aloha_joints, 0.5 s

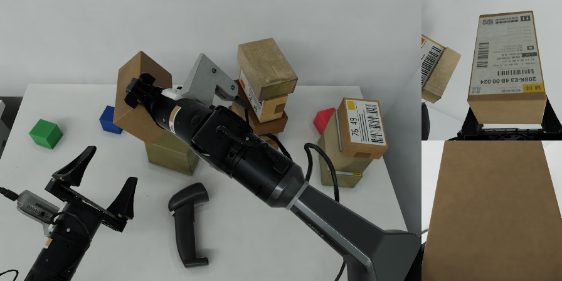R joints 50 100 -100 -21 38 84, 365 76 320, 69 51 -52, -6 -67 -74, 79. L joints -54 55 -17 -44 -50 -93, 259 140 271, 92 -37 9, 15 57 81, 93. Camera -19 -9 779, 55 -3 -83, -1 -100 3
[-0.942, 0.951, -0.294, -0.761, -0.869, -1.620, 0.99, 0.869, 1.749, -1.742, -0.360, 0.655, 1.458, 0.84]

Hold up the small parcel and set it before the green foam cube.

[-0.947, 0.951, -0.299, -0.778, -0.947, -1.619, 1.00, 0.918, 1.763, -1.723, -0.423, 0.597, 1.593, 0.40]
